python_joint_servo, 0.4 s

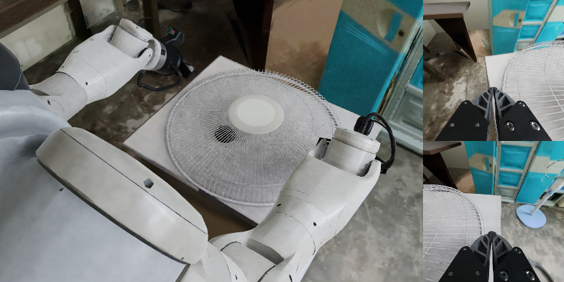R joints -67 -80 86 -62 2 35 10, 607 -230 54, 73 10 -68, 14 -99 1, 0. L joints 66 -87 -101 -61 19 34 -23, 606 255 52, 73 -10 -68, -14 -99 0, 0. Camera -32 -323 758, 51 40 -76, 62 -78 1
right.servo_j([-1.165, -1.405, 1.499, -1.078, 0.035, 0.618, 0.180])
right.gripper.move(0.000)
left.servo_j([1.154, -1.523, -1.769, -1.069, 0.326, 0.591, -0.400])
left.gripper.move(0.000)

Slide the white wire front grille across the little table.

right.servo_j([-1.006, -1.464, 1.475, -0.735, 0.020, 0.443, 0.149])
left.servo_j([1.008, -1.538, -1.773, -0.739, 0.321, 0.423, -0.313])
